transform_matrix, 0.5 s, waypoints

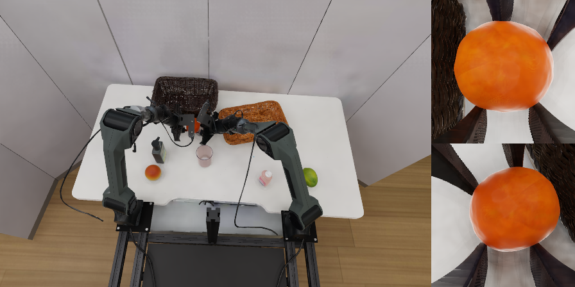R 393 82 29, 29 61 -74, 94 -31 12, 36. L 403 156 39, 34 -29 -90, -94 -7 -33, 36. Camera -189 -10 1021, 46 2 -89, 6 -100 1
right matrix: 0.153 0.943 0.294 0.393 0.734 -0.308 0.605 0.082 0.662 0.123 -0.740 0.029; gripper: 0.036
left matrix: -0.034 -0.941 0.336 0.403 -0.956 -0.068 -0.287 0.156 0.293 -0.331 -0.897 0.039; gripper: 0.036

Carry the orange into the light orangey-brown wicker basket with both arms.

right matrix: 0.095 0.970 0.224 0.340 0.758 -0.217 0.615 -0.037 0.646 0.111 -0.756 0.156
left matrix: 0.018 -0.935 0.355 0.344 -0.903 -0.168 -0.395 0.036 0.428 -0.314 -0.847 0.162; gripper: 0.037
